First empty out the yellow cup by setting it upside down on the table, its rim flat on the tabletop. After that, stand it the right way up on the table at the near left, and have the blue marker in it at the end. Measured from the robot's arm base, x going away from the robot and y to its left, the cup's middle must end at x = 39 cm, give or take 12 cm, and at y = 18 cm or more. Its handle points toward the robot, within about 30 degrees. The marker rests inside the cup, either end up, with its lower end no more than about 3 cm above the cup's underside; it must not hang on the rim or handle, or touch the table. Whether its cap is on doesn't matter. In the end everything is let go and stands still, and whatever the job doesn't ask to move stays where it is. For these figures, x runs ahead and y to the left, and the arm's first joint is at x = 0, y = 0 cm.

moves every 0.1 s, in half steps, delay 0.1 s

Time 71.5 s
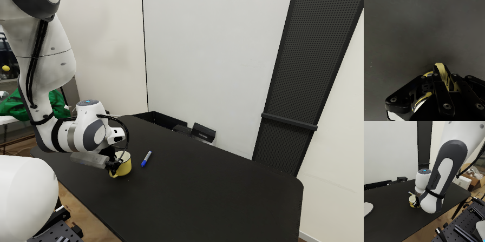C525 R428641402504599514404500529013e422484333

R498494495
R500494496
R500494496
R500494496
R500494496
R499494497
R499494497
R500496496
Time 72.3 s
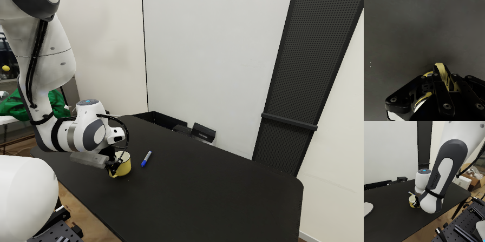C525 R428641402504599513404500528013e422483333

R500498496
R500500496
R501500494
R500500496
hold
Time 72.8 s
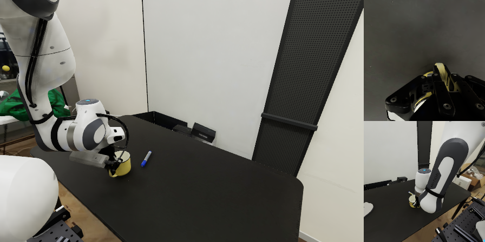C525 R428640402504599513404500528013e422483333

hold
hold
hold
R500500500501500498520
R500500500501500498520
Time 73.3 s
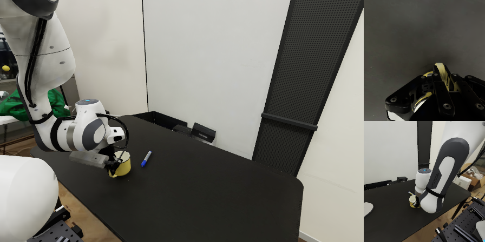C525 R428640401504599513404500528013e422483332

R502500501501500498520
R502502501500500500511
hold
hold
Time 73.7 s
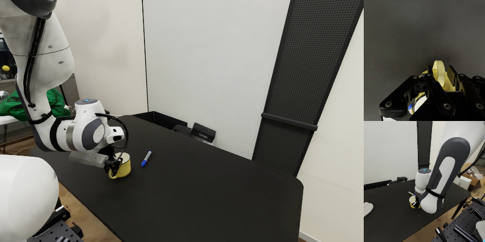C525 R428640401504599513404500528034e422483332

hold
hold
hold
hold
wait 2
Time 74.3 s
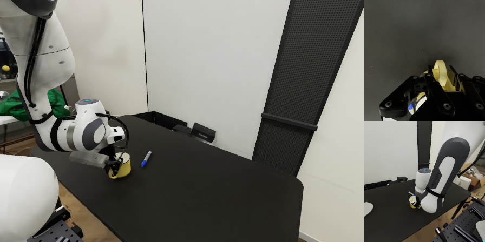C525 R428640401504599513404500528034e422483332

R497484501500500500526
R496466503500500500526
R500434509500500500522
R507408512500500500513
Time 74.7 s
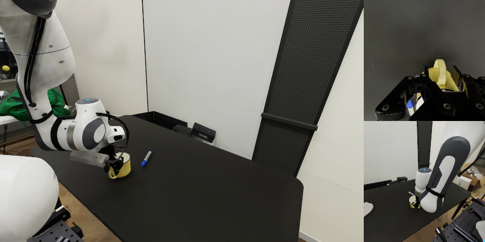C525 R428639402504599513404500529052e422482331

R518384531
R529372545496498500500
R536388560493498501500
R542410569491496500500
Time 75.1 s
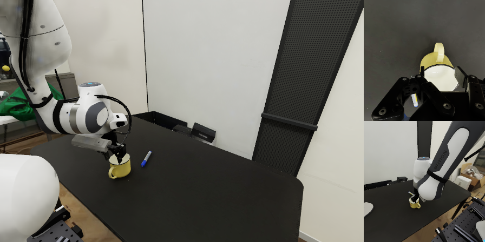C525 R430627406504599514404500528060e424476323

R544434575489494499500
R550458580487492500485
R551474587485492499485
R550484593484492501489
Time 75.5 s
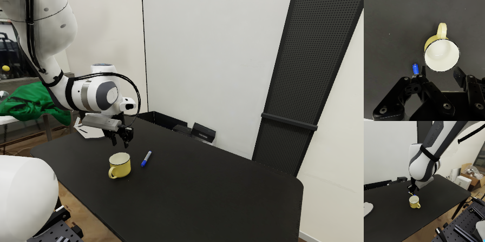C525 R438612416502600509404500527051e428475319

R545500600483492503500
R543512603483492503500
R539520599483492503500
R538528601483492503500
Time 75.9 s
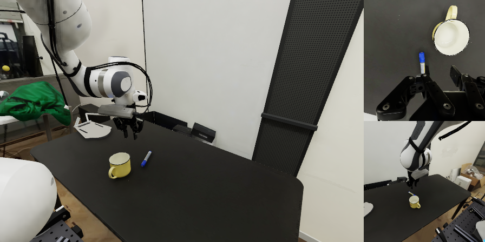C525 R446609427502600502403501524044e429479327

R537534602482492505500
R531534593486494506500
R531544593486492506500
R530552590486492506500
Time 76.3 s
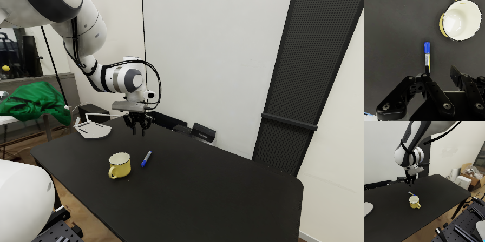C525 R453612438501600495402502521044e431487338

R523548580487494505500
R518556573489494504500
R511556563491494505500
R507554554491494505500
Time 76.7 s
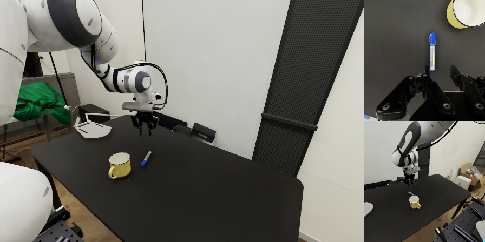C525 R458616446500599490402502519044e434497347

R504548546493496505500
R500536538496496505500
R496532531
R493530523
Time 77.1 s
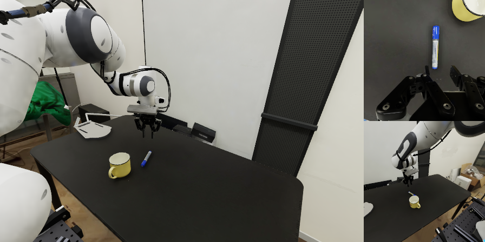C525 R460623451499599487401501517044e436505353

R490528520
R489530517
R490530515
R490530515
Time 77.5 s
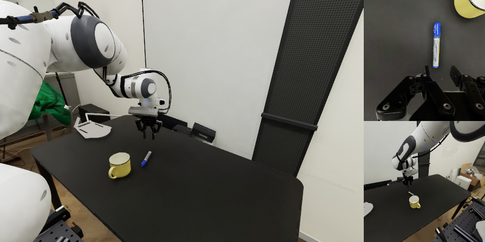C525 R461626452499599487401501517044e436508355

R490526515
R490522515
R489516514
R489514513
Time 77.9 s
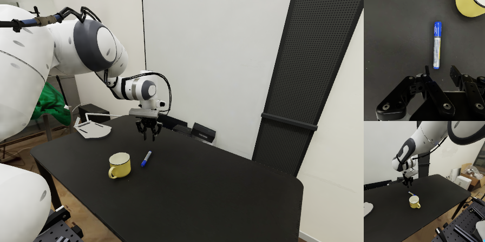C525 R461628452499599486401501517044e437510355

R489512513
R488512512
R490510511
R493508505
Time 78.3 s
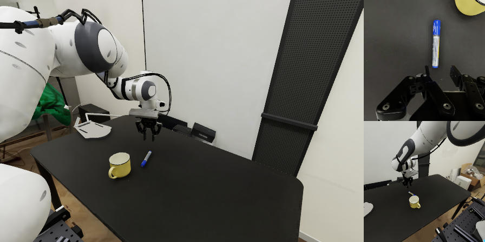C525 R460628453498599486401501516044e437511356

R496504503
hold
hold
R501496498
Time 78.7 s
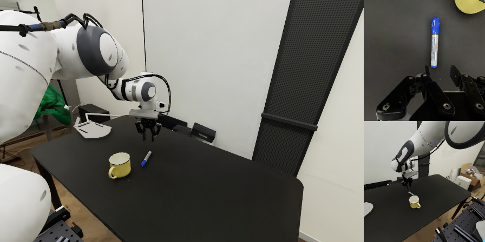C525 R459630454498599486401500516044e437513357

R501498498
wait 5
R501518494498500499500
R501538489
R500564487
R500580487
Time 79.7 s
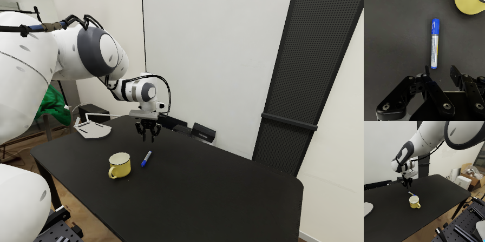C525 R459631454498599485401500516044e437513357

R500578491500500500500
R497570496
R497556501
R497544507
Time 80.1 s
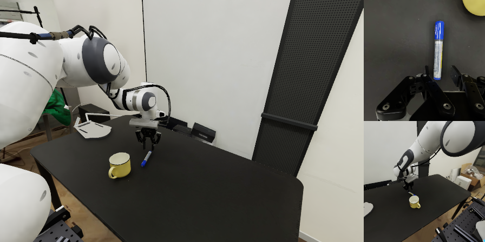C525 R459642450498598482401501516044e437518359

R497534510
R498528513
R498520513
R499518515506500501491
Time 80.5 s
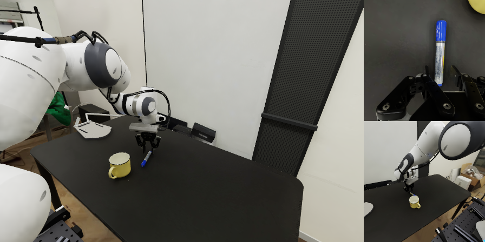C525 R459647450498598482401501516044e437521360

R499520515506500501491
R499522515506500501494
R498526513
R498522513
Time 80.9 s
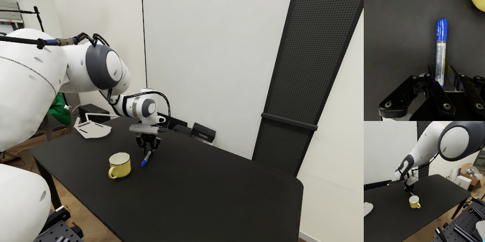C525 R459649450498598482401501516035e437522360

R498516513
R499510515
R499506515
R499504515
